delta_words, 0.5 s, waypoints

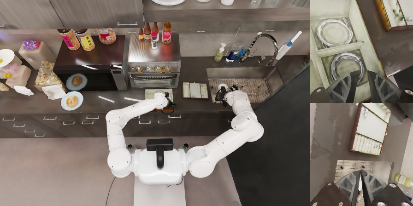R 476 1119 653, -13 81 58, -18 -59 79, 0. L 116 1212 615, 39 87 31, 91 -29 -31, 14. Camera 1253, -1 88 47, 100 1 0

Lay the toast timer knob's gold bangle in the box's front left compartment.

R right 0 tipaway 0 L right 2 up 118 near 1 tipaway 27 ccw 3 tipleft 11 close 1
